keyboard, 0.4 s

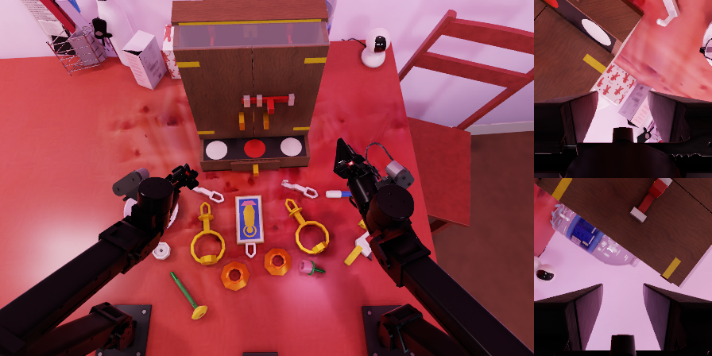R 175 607 359, -27 6 96, -57 -81 -11, 41. L -196 725 352, 8 49 87, -79 56 -24, 54. Camera 861, 2 90 43, 100 -2 0

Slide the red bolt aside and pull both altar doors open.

R> a73 f12 w45 k5 q4 j18 x1 L> d72 r18 w50 i10 q2 l26
